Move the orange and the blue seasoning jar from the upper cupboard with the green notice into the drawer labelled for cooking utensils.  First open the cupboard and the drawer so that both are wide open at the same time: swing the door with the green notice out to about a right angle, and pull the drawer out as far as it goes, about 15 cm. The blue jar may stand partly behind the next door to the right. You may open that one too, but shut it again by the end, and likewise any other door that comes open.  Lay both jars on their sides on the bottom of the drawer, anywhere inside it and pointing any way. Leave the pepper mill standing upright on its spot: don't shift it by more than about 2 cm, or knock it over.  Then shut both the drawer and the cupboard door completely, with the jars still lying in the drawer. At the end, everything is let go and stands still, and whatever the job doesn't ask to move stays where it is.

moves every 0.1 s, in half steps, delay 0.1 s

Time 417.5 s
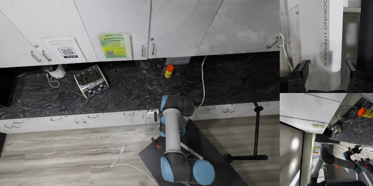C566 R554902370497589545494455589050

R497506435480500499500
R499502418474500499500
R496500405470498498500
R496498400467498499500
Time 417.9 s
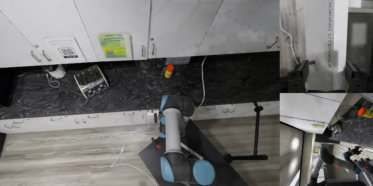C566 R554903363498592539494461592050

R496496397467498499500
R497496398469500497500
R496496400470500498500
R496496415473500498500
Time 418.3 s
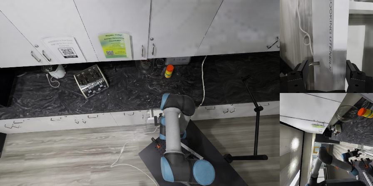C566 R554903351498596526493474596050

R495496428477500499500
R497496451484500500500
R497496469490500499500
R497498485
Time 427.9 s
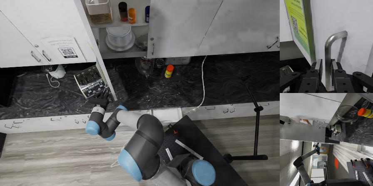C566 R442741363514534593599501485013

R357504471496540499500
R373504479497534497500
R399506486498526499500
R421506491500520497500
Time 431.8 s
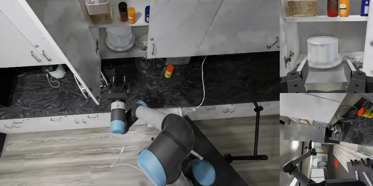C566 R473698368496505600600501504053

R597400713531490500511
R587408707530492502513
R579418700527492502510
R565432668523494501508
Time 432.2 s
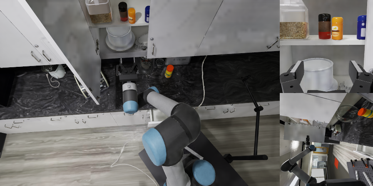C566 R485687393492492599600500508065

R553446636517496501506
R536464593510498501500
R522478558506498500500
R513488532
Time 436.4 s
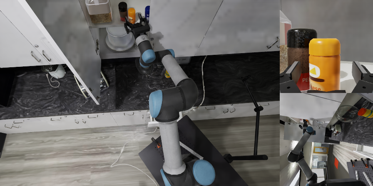C566 R489675459466483593594500534068

R495498503500500500461
R496500499500500500476
R498500499500500500484
R500500497500500500484
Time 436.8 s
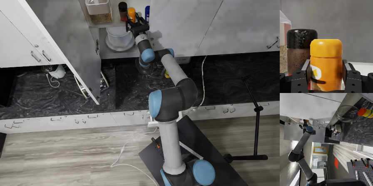C566 R488674460466483593594500534041

R502488491500500500484
R505478488
R515478460
R524478437
R536480405
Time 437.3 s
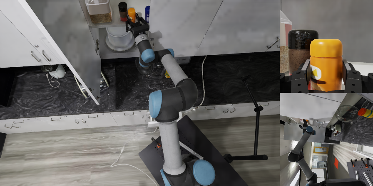C566 R489674459466484593594500534041

R547482380
R547484382
R543484393
R532486422
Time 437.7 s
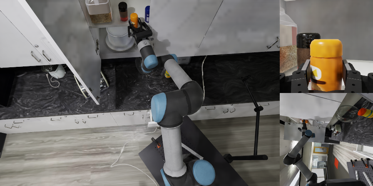C566 R493673447466484593594500534041

R523486448
R515486470
R511486483
R508486491
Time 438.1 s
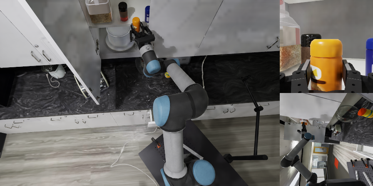C566 R495673440466484593594500534041

R506486492
R505488497
R504490498
R503494500
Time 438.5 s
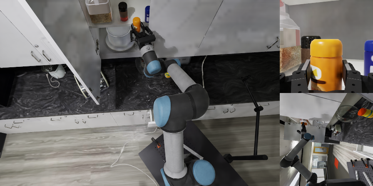C566 R496672439466483593594500534041

hold
hold
hold
hold
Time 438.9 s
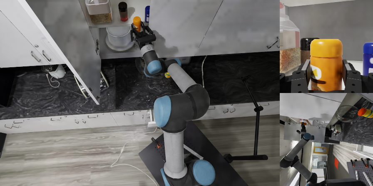C566 R496671439466483593594500534041

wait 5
R511526491494500498490
R523550482488502498490
R547594463478506495490
R569628446470508493490
R589660431460512492490
R604682420454514490490
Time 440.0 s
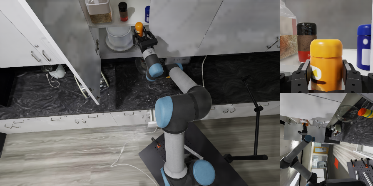C566 R501681436468491594595501533041

R613698412449514489490
R617706408448514487490
R618710406447514489490
R620712405445516488490
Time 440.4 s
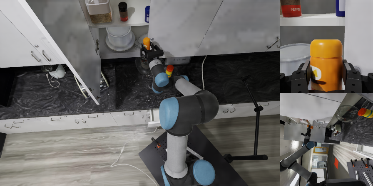C566 R513705426473512596596503527041

R618712403447516489490
R617712405447516489490
R614714405447514489490
R613716407447512489490
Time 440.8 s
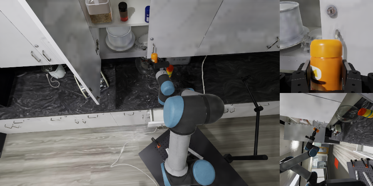C566 R527730415480534592598503520041

R610722407447512489490
R607726407447510489490
R604730407448510490490
R600732409448510490490
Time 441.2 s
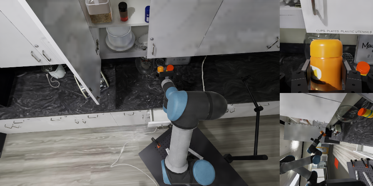C566 R541756405487554583599502514041

R597734409450508491490
R593734411450508491490
R590736411451506493490
R588738412451506493490
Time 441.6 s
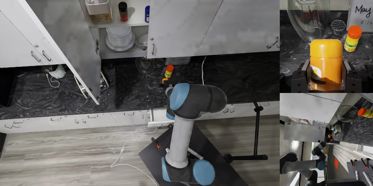C566 R552784395492570571599501510041

R584740413453504494490
R581740414453504494490
R577742415454502495490
R575742417454502495490
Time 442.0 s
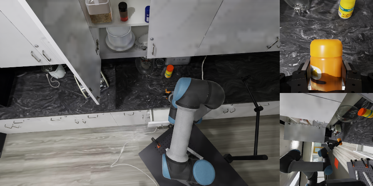C566 R563812385495583556600500508041

R571744419454502495490
R571744419456502497490
R565742424457500498490
R562742427460500498490
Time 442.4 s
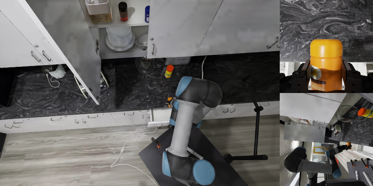C566 R571840376498592540600499507041

R549736439467500499490
R540732450473500498490
R525724464482500500490
R516718474487500500490
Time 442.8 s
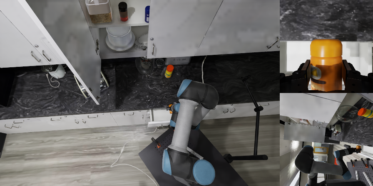C566 R578869369498596526600500508041

R509712484493500499490
R505708488
R502688491
R499670492
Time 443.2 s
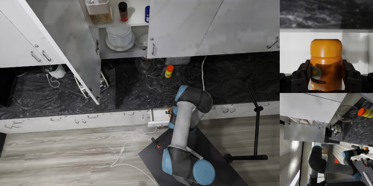C566 R579894368499597523600500508041

R499646492
R498628493
R500610494
R500596494
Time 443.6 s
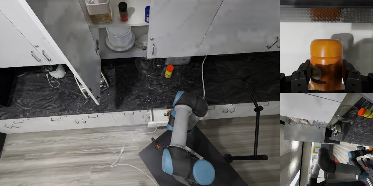C566 R579912368499597523600499508041

R500570494
R498546493
R498528493
R498516493
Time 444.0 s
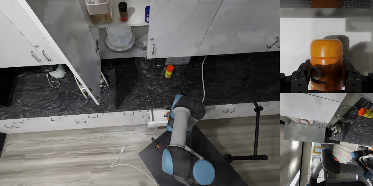C566 R580921368499597523600499508041

R498510493
R498506493
R498504493
R500502494
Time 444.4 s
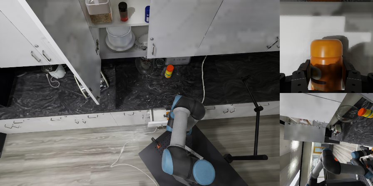C566 R579922368499597523600499508041

hold
hold
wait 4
R500498503500500500522
R500498503502500501522
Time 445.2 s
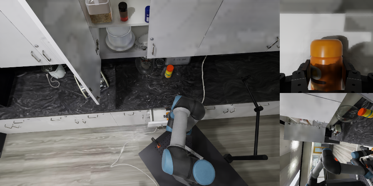C566 R579923367499598522600500508041

R500496503502500501522
R500494503502500501522
R500468503500500500521
R502440501500500500505
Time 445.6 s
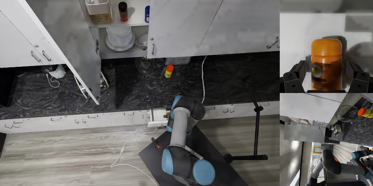C566 R579922367498598522600500508060

R502400501
R502370501
R503330503
R503298503
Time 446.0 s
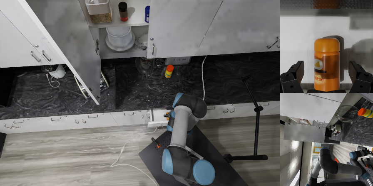C566 R579913366498598522600500508063

R499270504
R498252506504502498500
R481242516511506496500
R468236525516508493500
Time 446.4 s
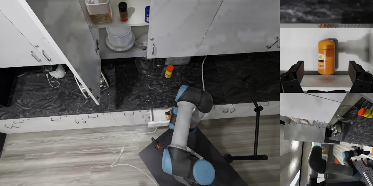C566 R579887366498598522600500507063

R447238541526512491500
R428240554533516489500
R417244564537518487500
R408244569542520488500
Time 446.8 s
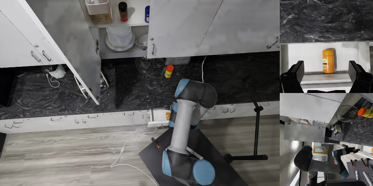C566 R574857371503595530600496502063

R404246573543522486500
R401246576546522486500
R400248581547524485500
R399248585550524484500
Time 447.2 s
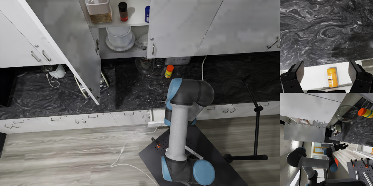C566 R563827379512588545599491493063

R398250589550524484500
R397252591550526484500
R396252595553526484500
R395254600553526484500
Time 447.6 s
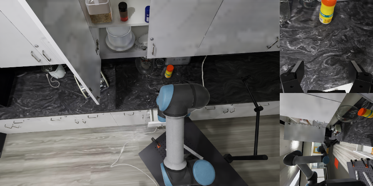C566 R552798390523577560597486480063

R394254604555528484500
R394256607557528482500
R393256611557528482500
R393258614558528481500
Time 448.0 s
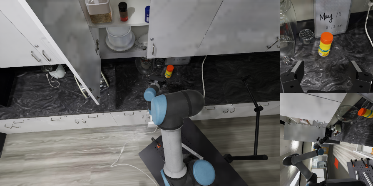C566 R540770403536560572593485466063

R392260618560530482500
R391262620561530481500
R391268623561532481500
R391274623561532481500
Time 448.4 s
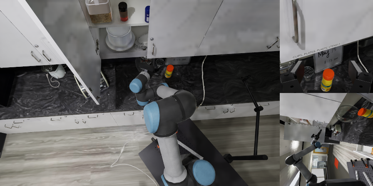C566 R528741417549537579587488452063

R396288617558530481500
R401300611555530481500
R418338591546524486500
R435370571536520488500
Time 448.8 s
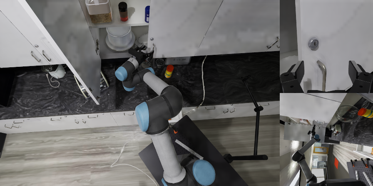C566 R516715433561513578579494439063

R455416544525514492500
R472452524514508496500
R484478510507504498500
R490492502
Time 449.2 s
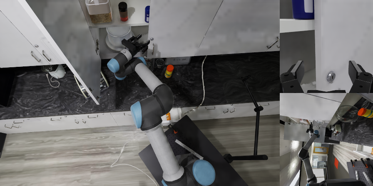C566 R510702440566501575575499434063

R494500500
R494502500
R496502499
R496502499
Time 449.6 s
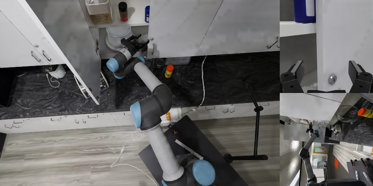C566 R509701440567500574574499433063

hold
hold
hold
hold
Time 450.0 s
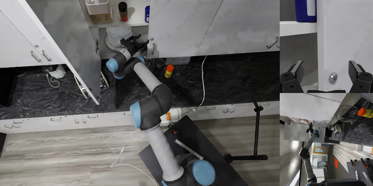C566 R509701440567500575575499433063

hold
R517500520
R534500537
R553500558
R569500574
R569500574
R567500567
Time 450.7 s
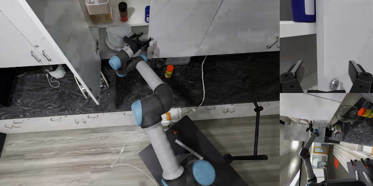C566 R513701446567501575575499433063

R553500545501500498488
R542500525501500498488
R530498502500500500487
R520498486
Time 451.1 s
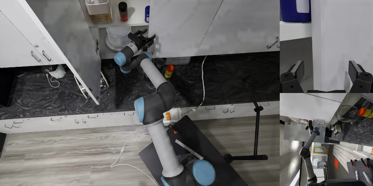C566 R520702452567500575575499433060

R515496463502500501490
R514492443
R515488421503500500492
R516488401503502500492
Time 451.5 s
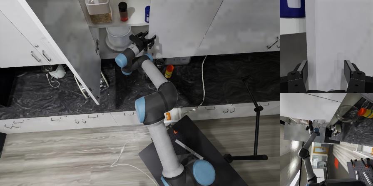C566 R521703448566501575575499434049

R523488380502502501489
R528486361502502501491
R538486349502500501490
R547486338502498501492
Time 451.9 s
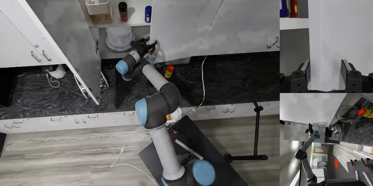C566 R523703435567501574574499433041

R560486336503494500492
R568486335503492500494
R580486340503490500493
R588486344502488501495
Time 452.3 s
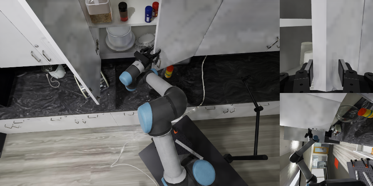C566 R530703417565500576576499435034

R598488350502488501494
R607488355502488501500
R616488362502486501500
R621488369502484501500
